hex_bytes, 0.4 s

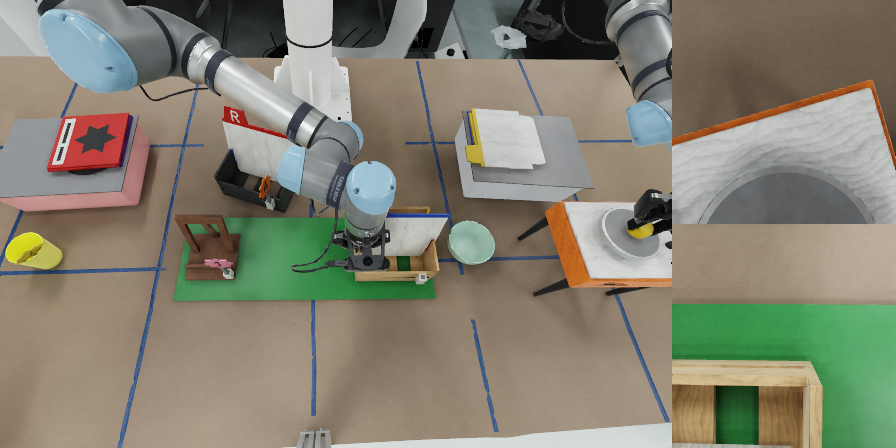R 83 710 268, 4 100 4, -100 4 -2, 7. L 633 539 256, 0 100 0, -95 0 30, 37. Camera 801, 4 91 42, 100 -4 0

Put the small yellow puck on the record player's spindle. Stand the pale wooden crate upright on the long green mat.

800800800800800800FE8800800829800800800FFE
